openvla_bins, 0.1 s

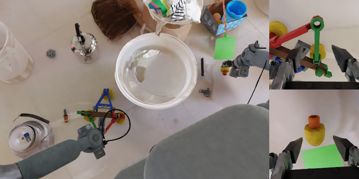R 597 -142 1236, 4 6 100, -98 -20 5, 66. L -205 227 1026, -11 10 99, -88 45 -15, 58. Camera 1198, 0 -31 -95

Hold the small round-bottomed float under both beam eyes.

129 128 137 128 128 128 171 128 128 128 128 128 128 150
